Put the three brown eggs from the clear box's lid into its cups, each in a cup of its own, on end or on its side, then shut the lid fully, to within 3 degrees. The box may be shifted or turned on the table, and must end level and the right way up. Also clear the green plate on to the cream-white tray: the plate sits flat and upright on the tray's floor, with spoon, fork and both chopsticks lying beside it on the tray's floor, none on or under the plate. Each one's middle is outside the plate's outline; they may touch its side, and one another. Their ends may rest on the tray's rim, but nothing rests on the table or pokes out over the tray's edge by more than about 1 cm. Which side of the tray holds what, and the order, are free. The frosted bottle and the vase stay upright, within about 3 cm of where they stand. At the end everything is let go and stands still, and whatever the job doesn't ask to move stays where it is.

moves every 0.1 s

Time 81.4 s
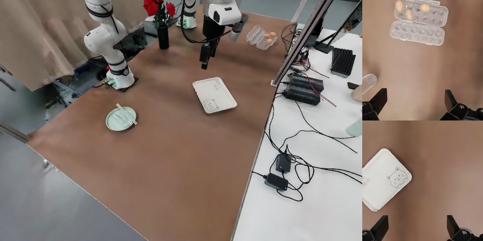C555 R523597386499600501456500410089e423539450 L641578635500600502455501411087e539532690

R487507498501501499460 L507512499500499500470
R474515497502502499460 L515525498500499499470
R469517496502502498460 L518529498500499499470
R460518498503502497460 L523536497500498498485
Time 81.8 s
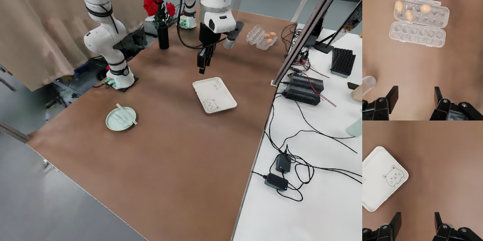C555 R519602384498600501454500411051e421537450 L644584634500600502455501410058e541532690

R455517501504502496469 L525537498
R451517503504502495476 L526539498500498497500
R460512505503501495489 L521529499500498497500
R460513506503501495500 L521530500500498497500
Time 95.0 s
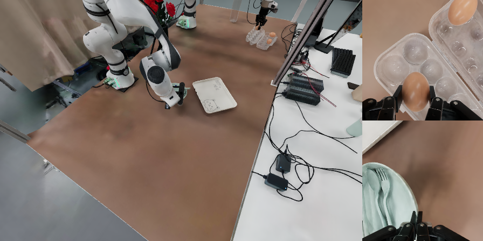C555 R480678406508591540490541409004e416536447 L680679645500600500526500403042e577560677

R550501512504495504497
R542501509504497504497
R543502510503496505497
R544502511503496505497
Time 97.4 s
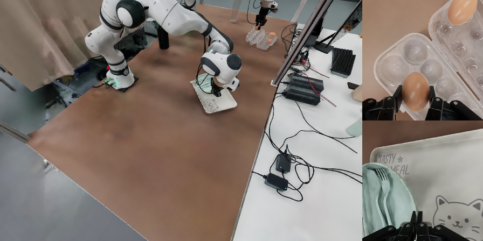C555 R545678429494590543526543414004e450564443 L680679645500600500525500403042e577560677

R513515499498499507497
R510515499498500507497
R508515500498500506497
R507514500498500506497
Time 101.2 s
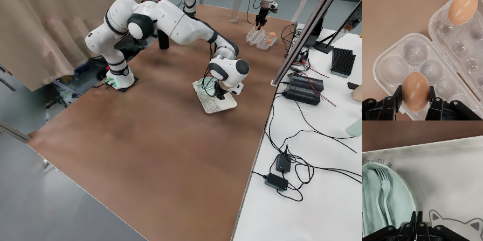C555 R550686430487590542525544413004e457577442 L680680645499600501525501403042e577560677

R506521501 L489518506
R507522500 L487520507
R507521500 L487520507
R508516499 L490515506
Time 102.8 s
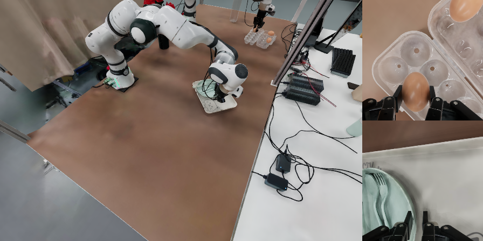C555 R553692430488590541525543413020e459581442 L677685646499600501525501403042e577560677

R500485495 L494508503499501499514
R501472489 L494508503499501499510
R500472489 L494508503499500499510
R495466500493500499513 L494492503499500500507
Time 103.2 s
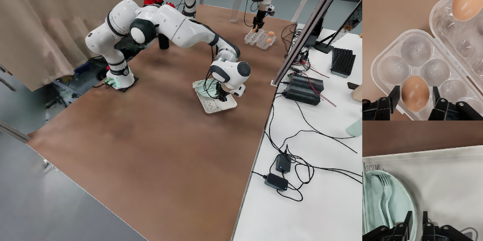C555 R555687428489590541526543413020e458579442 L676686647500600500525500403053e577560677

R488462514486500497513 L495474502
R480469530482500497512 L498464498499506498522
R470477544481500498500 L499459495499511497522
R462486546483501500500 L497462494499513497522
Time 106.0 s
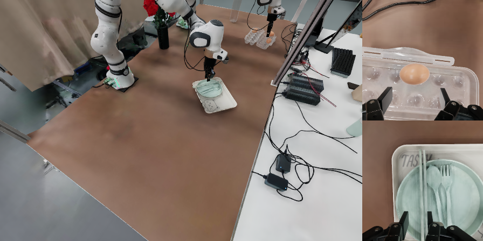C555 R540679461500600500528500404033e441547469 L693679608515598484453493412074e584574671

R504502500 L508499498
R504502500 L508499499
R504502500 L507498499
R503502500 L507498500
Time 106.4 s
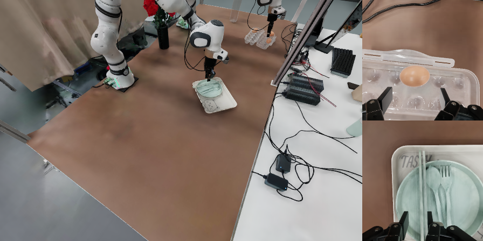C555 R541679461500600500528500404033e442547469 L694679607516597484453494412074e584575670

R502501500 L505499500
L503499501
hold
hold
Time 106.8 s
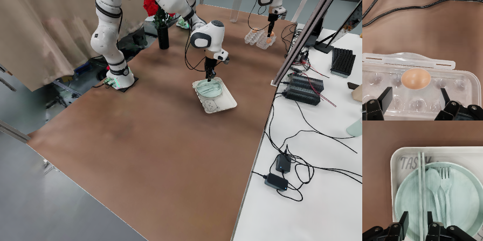C555 R541679461500600500528500404033e442547469 L695679607516597485452495413074e585576671

hold
hold
hold
hold
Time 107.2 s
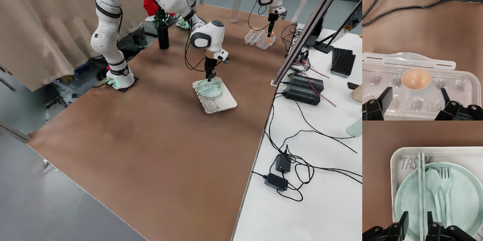C555 R542679461500600500528500404033e442547469 L695679607516598485453494412074e585576671

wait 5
R499502496 L503509499
R499505492 L508517499
R499511492 L510525497
R499517493 L512530496
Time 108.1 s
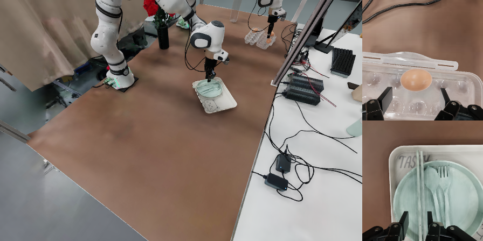C555 R541679460500600500528500404033e442548469 L696682607516598485453494412074e585578670

R500526495 L512532495
R501531496 L512531494
R503530497 L511521494
R503526497 L510511494
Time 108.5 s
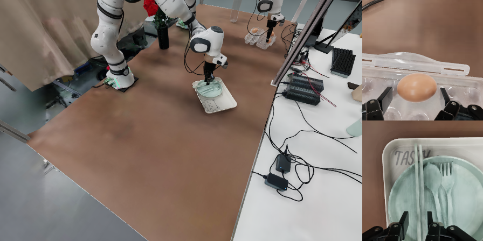C555 R540687459498600499528500404033e445550469 L697692607514598486453494412074e588586669

R504517497 L508503494
R505509497 L507498494
R505504497 L505498495
R506502497 L504499496
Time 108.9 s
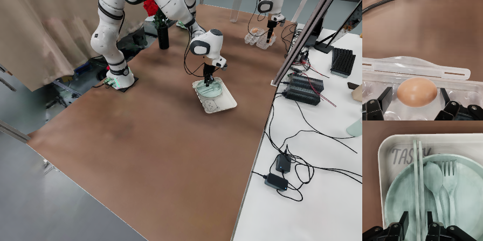C555 R540689459498600499528500404033e447552469 L698692606515598485453494412074e588587669

R505502497501498498468 L503501497500501498460
R504503498501498498468 L502502498500501499460
R503503499501498499469 L502502499500501499460
R501503500501499500486 L502501500500500499460
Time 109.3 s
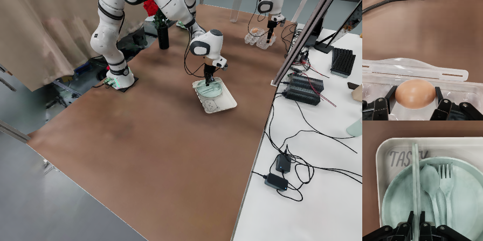C555 R541689458500600500528500404012e447552468 L699692605515598485453494412060e588588669

R501503501500499500489 L502500501500500499460
R500503501500499500489 L502500501500500499460
R500503501500499500489
R500503501
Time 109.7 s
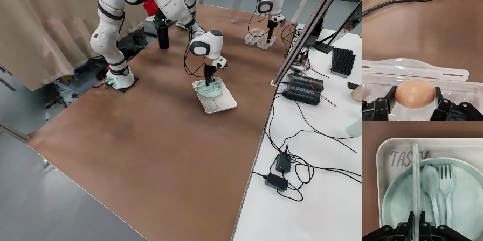C555 R541689458500600500529500404012e447552468 L699692605516598485453495412060e588588668

R500503501
R500503501
R500503501
R500486500500499500490 L498484501
R500469500500498500490 L497467503
R504463487500493501490 L487456505502502502490
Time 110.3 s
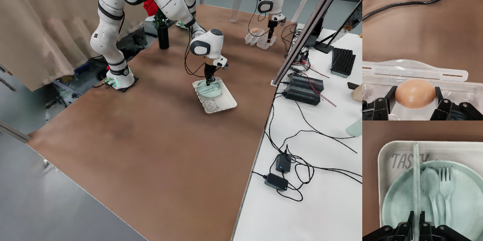C555 R542688458500600500532500405012e447552468 L700689605518597485453495412060e588587669

R506459474499488502490 L475449508504503505490
R505462467499487503490 L466452511505503507490
R506472460499487503490 L453464516506503508490
R506481458499487503490 L444477519506503508490
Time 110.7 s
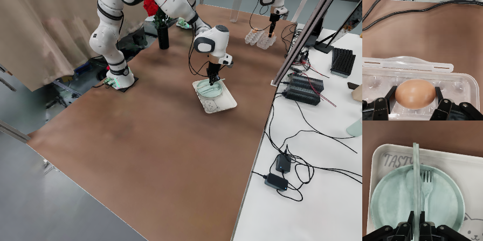C555 R546681450500600500542500409011e446551465 L697679605515598486451495413060e586580669

R509488457499487503490 L437487522507503508490
R507494470499491503490 L447491520506503506490
R510497469499491503490 L446490521506503506490
R512498467498490503490 L445489521506502505490
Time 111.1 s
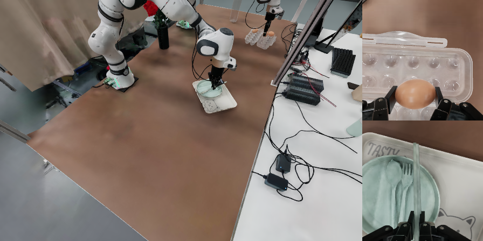C555 R549679437499600499553500415011e447554460 L684677609509599491449496414060e581569671

R514497462498488503490 L441488522506502505490
R511495470499491503490 L451488518505502504490
R510497473499492503490 L449487519505502503490
R509498475499492503490 L446487520505502503490
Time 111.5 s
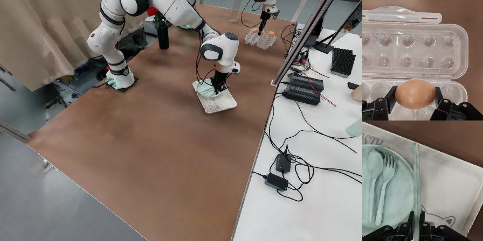C555 R552680427498600498562500421011e451559456 L673677612505600494447497415060e576561672

R510499474498491503490 L441487521506502504490
R507498481499493502490 L451488517505501503490
R504505491499496502490 L454492516505501503490
R500510499 L458497515504500503490
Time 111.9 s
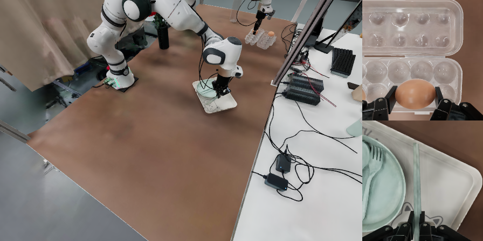C555 R554683422497600497566500425011e453563453 L663676615501600497445498416060e571556673

R499508503 L464499514504500502490
R499509504 L474504511503500501490
R501507503 L483505508
R501506502 L488506506
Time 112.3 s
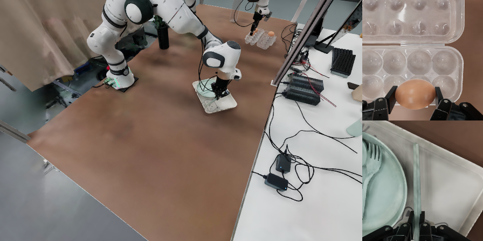C555 R553688423496600498567501426011e454565453 L658679617500600499445499416060e570554674

R501503502 L490504504
R501502501 L492505503
R501501500 L492507503
R501501500 L493509502
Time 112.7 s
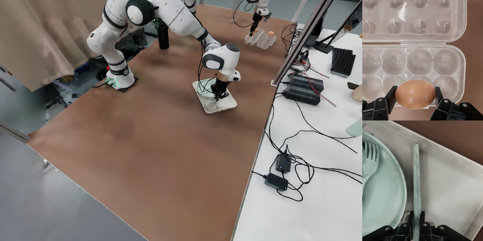C555 R553691423496600498567501426011e455566453 L658681617500600499445499417060e571555673

R501501500 L493510502
R501502500 L493510502
L493507502
R501497499 L493503501
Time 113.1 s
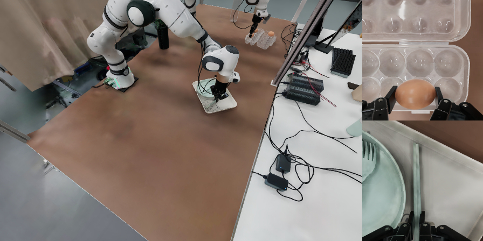C555 R553694424496600498567501426011e456568453 L658684617500600499445499417060e572556673

R501494499 L493500501
R500493499 L494499501
R500493499 L494498501
R500493499 L494498501
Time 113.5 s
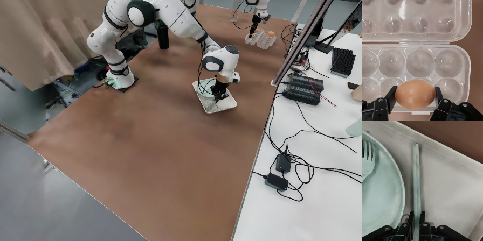C555 R554694423496600498568501426011e456568453 L658684617500600499445499416060e572556673

R500494499 L493498501
R499494500 L493498501
R498495501 L494498502
R498496502 L496498503
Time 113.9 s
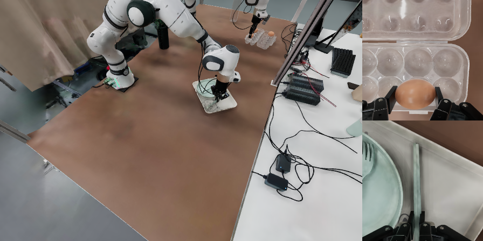C555 R554693423497600497568500426011e456568453 L658685617500600500445500416060e571556672

R497497502 L497497503
R497497502 L498496503
R497497501 L498496502
R497497499 L498496502
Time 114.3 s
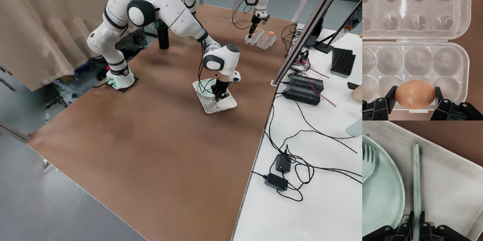C555 R554692424496600497567500426011e456567453 L657684617500600500445500416060e571556673

R498498499 L498497502
R498499499 L499499502
R498500500
R498501500
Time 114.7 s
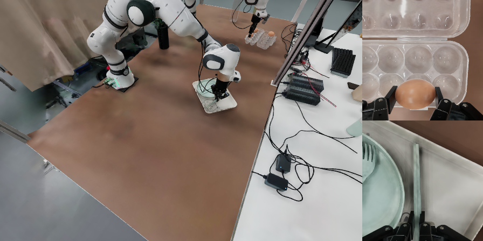C555 R554692423496600496567500426011e456567453 L657684617500600500445500416060e571555673

R498501501
R498501501
R498501501
hold
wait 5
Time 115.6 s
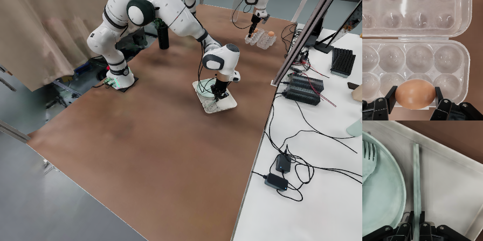C555 R553692423495600496567500426011e456567453 L657684618500600500446500416060e571555673

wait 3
R501504500 L502505497
R501508500 L503510495
R501507500500500500514 L503510495
R502506499500500500508 L503510495
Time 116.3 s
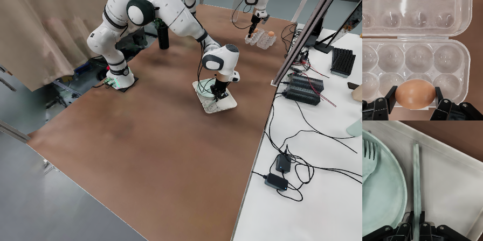C555 R553693424495600496567500426016e456567453 L656684618500600500445500416060e571555673

R503505499500500500508 L504508495
R503505499 L505507495
R503505499 L506505495
R503505500 L505504496
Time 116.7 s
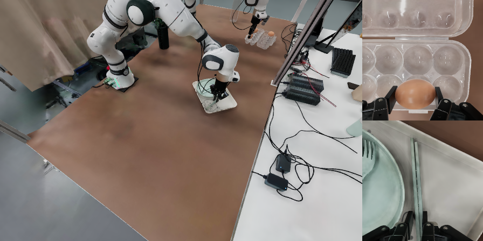C555 R553693423495600496567500426019e456567453 L657686617499600501445500416060e572556672

R503505499 L504502497
R503505499 L502501499
R504504499
R504503499
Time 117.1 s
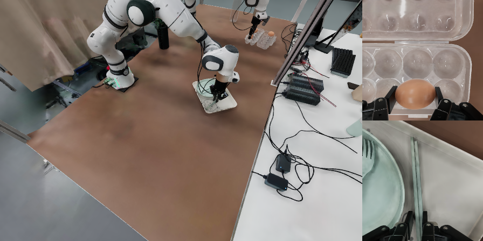C555 R552694424495600496567501426019e456567453 L658687617500600500445500416060e572557672

R504486499 L499499500500500500514
R504470499 L499499501500500500510
R503470500 L499499501500500500510
R497459507501507500506 L499484501500500500507
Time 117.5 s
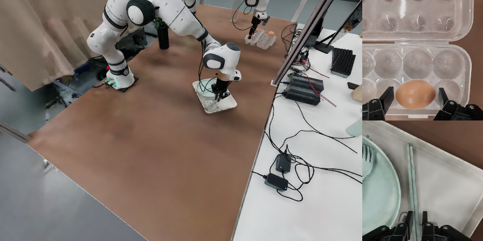C555 R555690423497600496566499425019e455566454 L658687616500600500445500416070e572557672

R493451514502514499506 L499469501
R488461529502518499505 L500463502501505499500
R483475543503518499500 L499461505503511499500
R478490549504516500500 L497465507504514500500
